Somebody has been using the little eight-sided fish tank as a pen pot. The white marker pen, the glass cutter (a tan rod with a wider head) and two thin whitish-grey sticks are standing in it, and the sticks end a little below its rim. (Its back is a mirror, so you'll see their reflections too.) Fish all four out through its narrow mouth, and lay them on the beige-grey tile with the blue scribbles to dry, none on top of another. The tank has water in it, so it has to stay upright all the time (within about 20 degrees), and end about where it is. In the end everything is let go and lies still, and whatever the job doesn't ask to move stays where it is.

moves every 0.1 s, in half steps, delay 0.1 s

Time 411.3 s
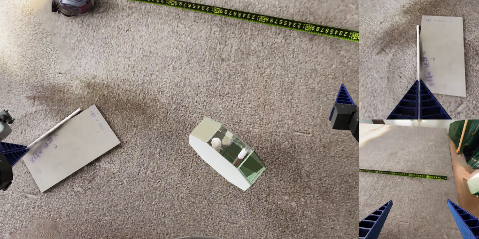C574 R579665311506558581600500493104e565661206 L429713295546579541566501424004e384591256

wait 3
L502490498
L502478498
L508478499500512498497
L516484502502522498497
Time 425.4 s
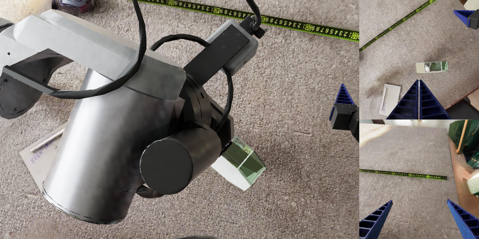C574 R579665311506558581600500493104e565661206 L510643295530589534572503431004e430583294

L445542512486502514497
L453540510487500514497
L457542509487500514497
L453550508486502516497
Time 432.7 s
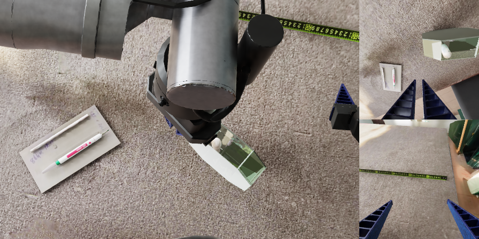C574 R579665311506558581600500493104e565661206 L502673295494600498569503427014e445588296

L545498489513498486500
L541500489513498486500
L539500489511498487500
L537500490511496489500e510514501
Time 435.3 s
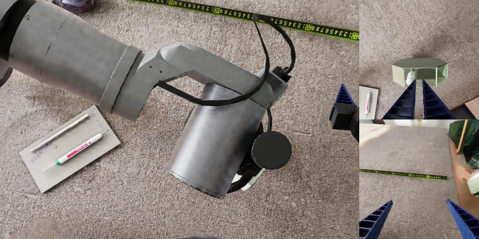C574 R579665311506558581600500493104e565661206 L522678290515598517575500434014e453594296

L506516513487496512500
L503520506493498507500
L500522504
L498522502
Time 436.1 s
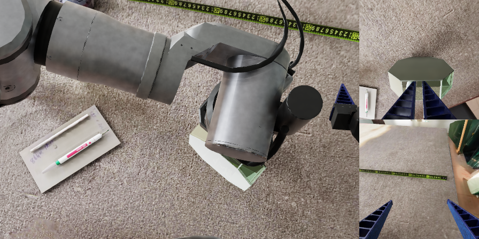C574 R579665311506558581600500493104e565661206 L524685292507599509576500434014e458598296

L498510500
L500510502
L500510502
L500510502
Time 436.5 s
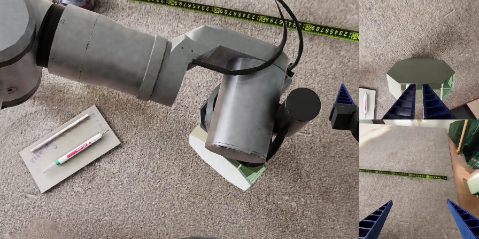C574 R579665311506558581600500493104e565661206 L524687292507599509576500435014e458599296

L500508502
L500504500500500500487
L500502500500500500487
hold
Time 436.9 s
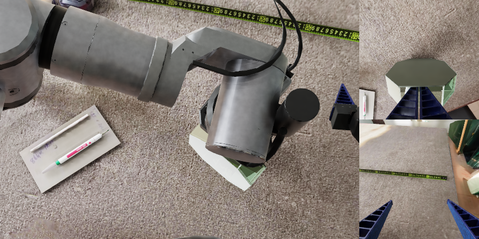C574 R579665311506558581600500493104e565661206 L524688293507599509576500435005e458599296

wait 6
L500496496504500498496
L499490494507500495496
L499478492505500495496
L500468496
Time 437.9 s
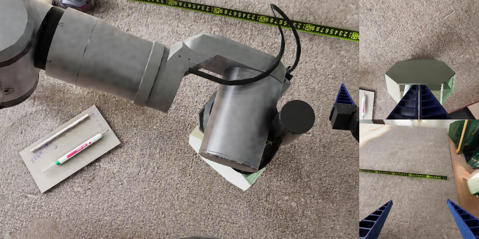C574 R579665311506558581600500493104e565661206 L524687292509599511576500435005e458598296

L502440502
L503418506
L507404507
L507404505
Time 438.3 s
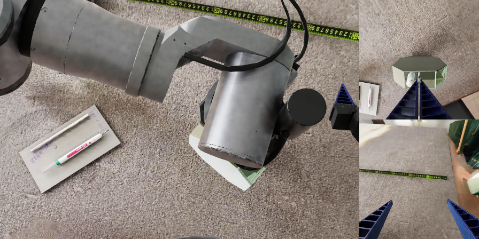C574 R579665311506558581600500493104e565661206 L524674292510599511576500435005e456592296

L511392505e500462498
L511384507e502460496
L499400506
L481416508500502500496
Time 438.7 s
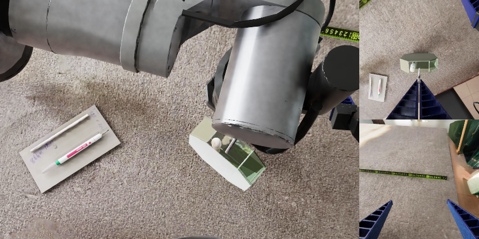C574 R579665311506558581600500493104e565661206 L525654292510599511576500435005e456584295

L452458506496504504496
L436490503493504509496
L437506499493504511496
L442510501493504509496e460490499
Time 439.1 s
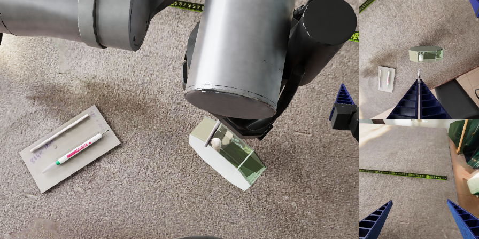C574 R579665311506558581600500493104e565661206 L515647293506600508574501433005e449580295

L434516500491506509496e453490497
L436518501493504509496
L439526499491504509496
L435532498489504511496
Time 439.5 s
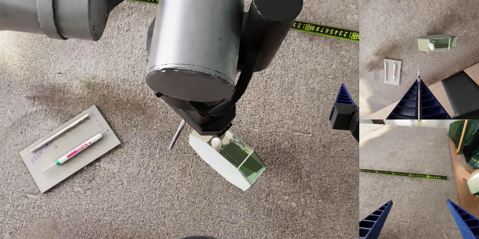C574 R579665311506558581600500493104e565661206 L503650294500600502572501430005e441579295

L443528499491504511496
L447532498491504511496
L443540499491504511496e477502497
L454534499493504511496e483496496
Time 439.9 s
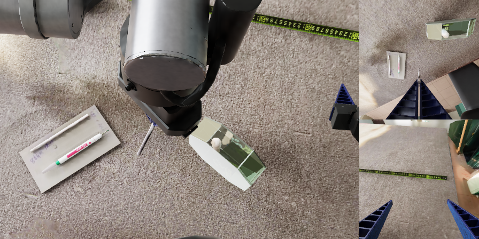C574 R579665311506558581600500493104e565661206 L492657294493600495569502428005e436582295

L458534499491504511496
L454542501489506511496
L462534500493502509496
L462534500493502509496
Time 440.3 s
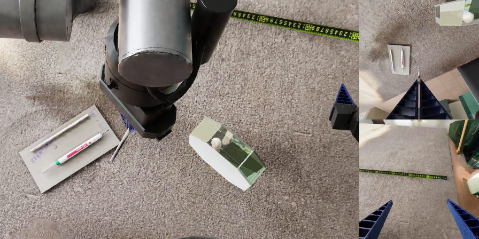C574 R579665311506558581600500493104e565661206 L483665294485598489566502425005e433585295

L456546501489506511496
L466534500491502511496
L470532500491502511496
L462544500489506511496e508512503
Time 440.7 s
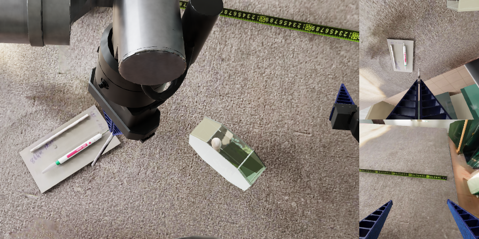C574 R579665311506558581600500493104e565661206 L476673294478596484564502423005e433589295

L452552500488506516496e512518503
L456546501488506516496
L460546499488504516496
L462546498488504516496
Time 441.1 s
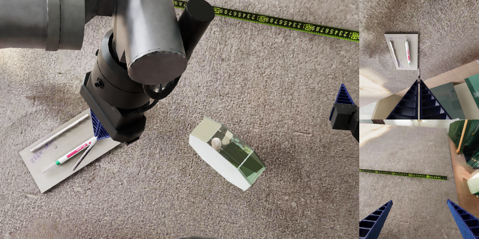C574 R579665311506558581600500493104e565661206 L467683294468592477560501420005e436594296

L468546500489504513496
L470544502491504511496
L480544502495502507496
L490544503e518518500
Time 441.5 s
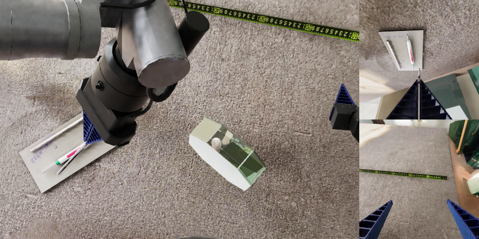C574 R579665311506558581600500493104e565661206 L461692294460587472557500418005e440600296

L503540506e524516499
L509534511
L513534511
L511534509
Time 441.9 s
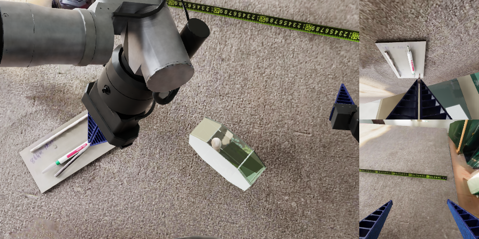C574 R579665311506558581600500493104e565661206 L462700295459587472557500418005e444605296

L507532507
L505532505
L502528502
L500524500
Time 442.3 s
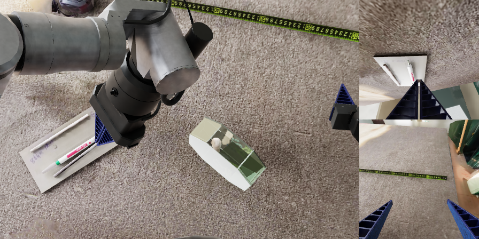C574 R579665311506558581600500493104e565661206 L464707296459587472557500418005e448609295

L500514500
L500512500
L500512502
L500512500
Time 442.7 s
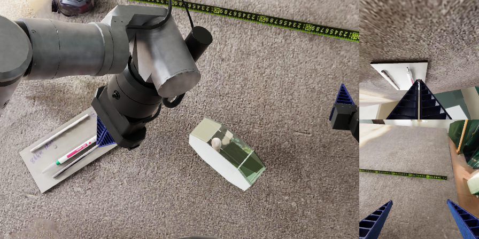C574 R579665311506558581600500493104e565661206 L464710296459587472557500418005e449612294

L500512500
L500512500
L500508500
L500506500
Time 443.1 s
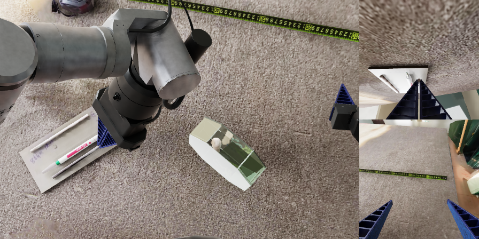C574 R579665311506558581600500493104e565661206 L464712296459587472557500418005e450613294

L500506500
L500504500
hold
hold
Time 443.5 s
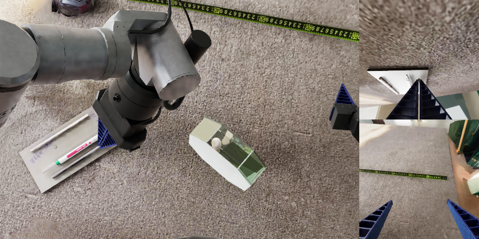C574 R579665311506558581600500493104e565661206 L464713296459587472557500418005e450614294

hold
L500502500500500500514
L500502500500500500509
L500500500500500500505
hold
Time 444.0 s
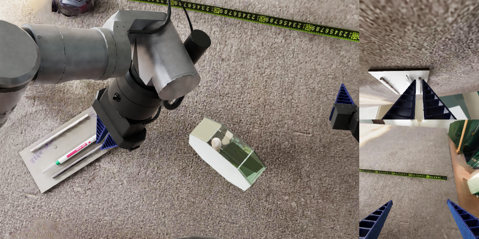C574 R579665311506558581600500493104e565661206 L463713297459587472557501418013e450614294

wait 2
L506474497
L510448497
L526428501504498498500
L538422498507496495500
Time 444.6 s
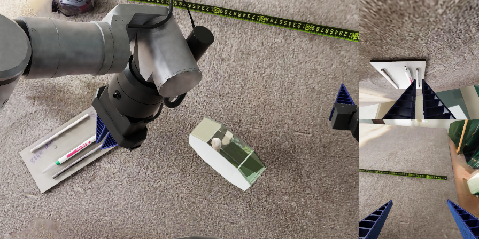C574 R579665311506558581600500493104e565661206 L465707296459587472558501418013e449610295

L544422497507496495500
L542424499507496495500
L542428499507496495500
L542432499508498497500
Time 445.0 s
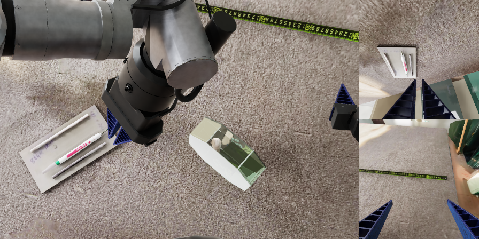C574 R579665311506558581600500493104e565661206 L474692295464590475561503421013e448600296

L544438497508498497500
L546442497507496495500
L550450496507496495500
L552456496508496497500
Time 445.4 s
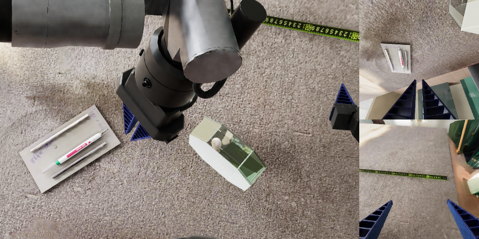C574 R579665311506558581600500493104e565661206 L483680294467592478564505423013e451593297

L552464496508496497504
L552470498507496495500e536468494
L552478498507496495500e539470493
L550484500510496497500
